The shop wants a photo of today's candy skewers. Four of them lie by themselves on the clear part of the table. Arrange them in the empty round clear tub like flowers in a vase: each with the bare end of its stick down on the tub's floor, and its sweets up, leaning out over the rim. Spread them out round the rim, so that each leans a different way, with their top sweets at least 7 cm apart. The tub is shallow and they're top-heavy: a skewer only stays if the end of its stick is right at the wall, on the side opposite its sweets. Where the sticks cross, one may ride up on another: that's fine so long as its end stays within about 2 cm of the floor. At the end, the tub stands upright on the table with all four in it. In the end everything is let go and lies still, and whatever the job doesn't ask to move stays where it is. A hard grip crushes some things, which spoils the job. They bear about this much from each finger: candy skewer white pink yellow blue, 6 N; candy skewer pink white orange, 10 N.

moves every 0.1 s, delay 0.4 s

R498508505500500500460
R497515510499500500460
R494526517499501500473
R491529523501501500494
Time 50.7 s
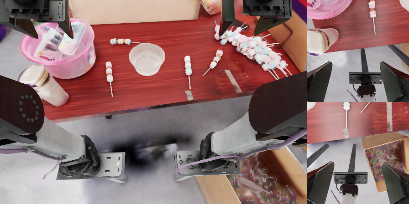C560 R553567344501589546600499500087 L432568342496589545600502504087

R493525523
R495524526504502499500
R495525529504503499500
R494529529503502499500
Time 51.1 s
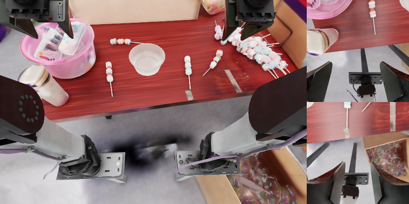C560 R551575347499591542600501501044 L432568342496589545600502504087

R494532531502502499500
R494533532502503499500
R494531531503503499500
R493532531503503499500
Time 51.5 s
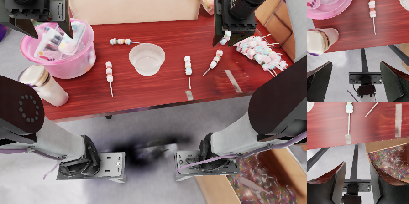C560 R549584352499591542600501500043 L432568342496589545600502504087

R493533531503502499500
R493531529503502499500
R493533529503502499500
R493534529503503499500
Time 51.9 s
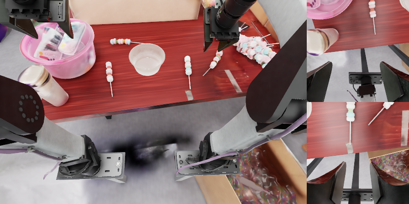C560 R547594359499591541600501499043 L432568342496589545600502504087

R493533529503502499500
R492534529503502499500
R493533528503502499500
R493530526503502499500
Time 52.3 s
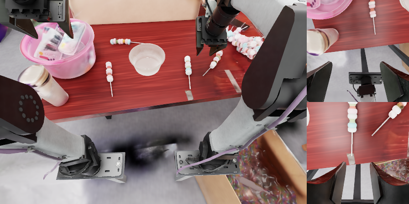C560 R544607367500591541600501498043 L432568342496589545600502504087

R495523521502502499500
R496519518502502499500
R496516515502502499500
R496516513
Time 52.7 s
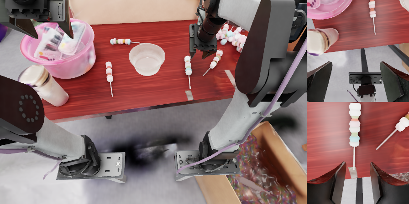C560 R542618374500591541600501497043 L432568342496589545600502504087

R496515511
R497514509
R497512507
R497512506
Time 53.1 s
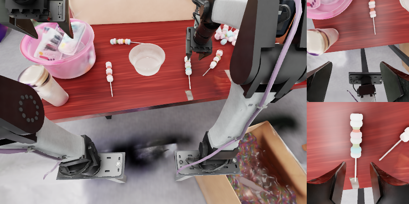C560 R541623378500590543600502496043 L432568342496589545600502504087

R497512505
R498513505
R498513504
R498510503
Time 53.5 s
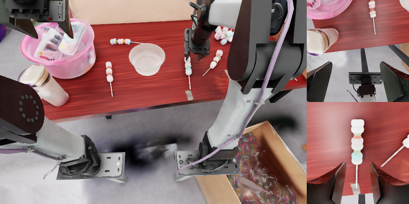C560 R541625380500590543600502496043 L432568342496589545600502504087

R498508501
R499506501
R499506500
R499506500
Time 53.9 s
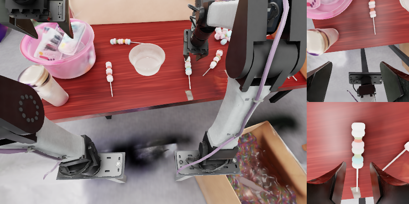C560 R540627381500590543600502496043 L432568342496589545600502504087

R499506500
R499506500
R500504499
R500502500
hold
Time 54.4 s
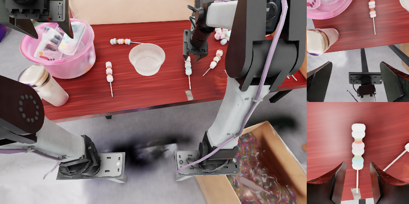C560 R540628382501590544600501496043 L432568342496589545600502504087

hold
hold
R501509503
R501517506500501500500
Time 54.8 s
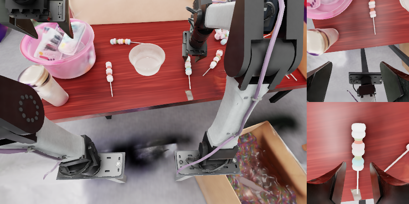C560 R540629381502590543600500495043 L432568342496589545600502504087

R502518506
R502518505
R502513506
R502511506
R502510505
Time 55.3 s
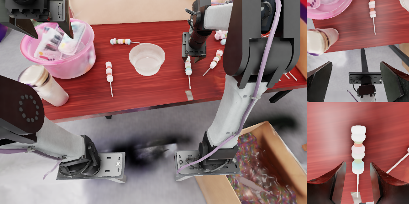C560 R540633382502591542600500495043 L432568342496589545600502504087

R503510504
R503506503
R503506503
R503507503
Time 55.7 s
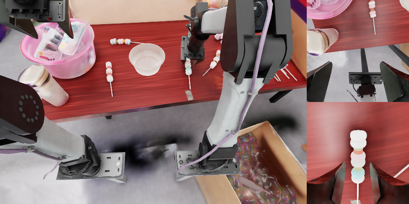C560 R540637384502591542600500495043 L432568342496589545600502504087

R504508503
R504507501
R504504500
R504501500
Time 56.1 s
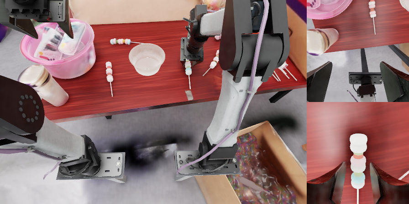C560 R540639385502590543600500495043 L432568342496589545600502504087

R504500500
R504500500
R502501500
hold
